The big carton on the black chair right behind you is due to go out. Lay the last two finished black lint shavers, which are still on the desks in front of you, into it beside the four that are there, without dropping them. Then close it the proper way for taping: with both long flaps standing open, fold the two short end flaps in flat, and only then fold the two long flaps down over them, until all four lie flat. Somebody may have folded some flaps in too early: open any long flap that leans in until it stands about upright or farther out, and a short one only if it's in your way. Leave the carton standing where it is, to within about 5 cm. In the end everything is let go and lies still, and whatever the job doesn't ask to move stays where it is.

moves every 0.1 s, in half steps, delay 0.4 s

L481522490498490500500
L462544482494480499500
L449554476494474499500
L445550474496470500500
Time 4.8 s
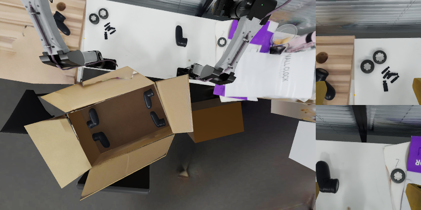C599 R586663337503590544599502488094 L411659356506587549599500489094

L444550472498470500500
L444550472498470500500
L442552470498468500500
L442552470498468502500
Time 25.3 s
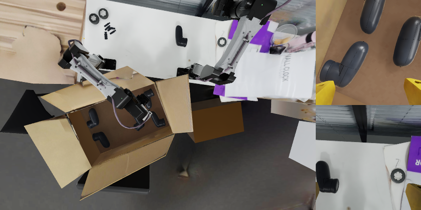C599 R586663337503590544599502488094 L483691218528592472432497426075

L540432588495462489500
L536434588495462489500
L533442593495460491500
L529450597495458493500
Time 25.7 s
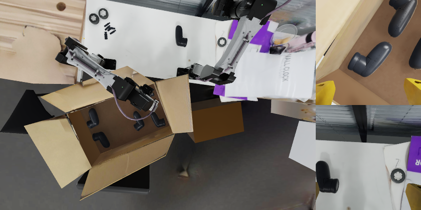C599 R586663337503590544599502488094 L490681230534591476447497415075

L524458588495462493500
L520464586493460493500
L518468590493458495500
L513472581493464495500
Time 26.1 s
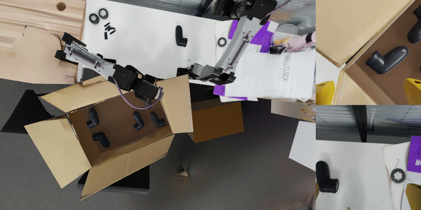C599 R586663337503590544599502488094 L496677243538591481465495407075

L511480579494462497500
L511486581494460499500
L512494591492454499500
L515500593492452501500
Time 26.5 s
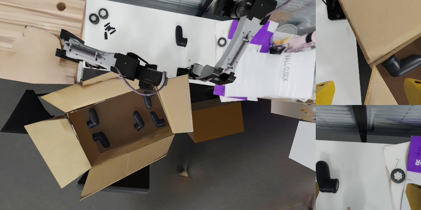C599 R586663337503590544599502488094 L500676256540591487485493401075

L518512588492452503500
L524520584493452505500
L531532581493450509505
L537540580493448509505
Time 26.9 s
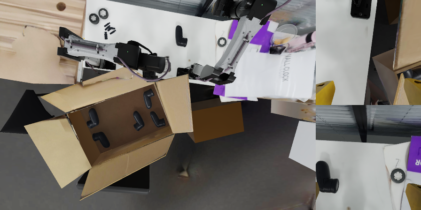C599 R586663337503590544599502488094 L503676269541591493506489401075

L543534580493446507500
L547524579494446503500
L549520579496444500500
L551522579498444500500
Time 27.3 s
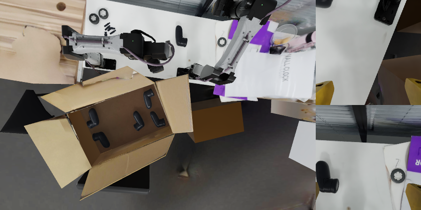C599 R586663337503590544599502488094 L507680282538592499531486406079

L552524581500442498500
L552526583502440498500
L548526585502440498506
L550526585504438498506
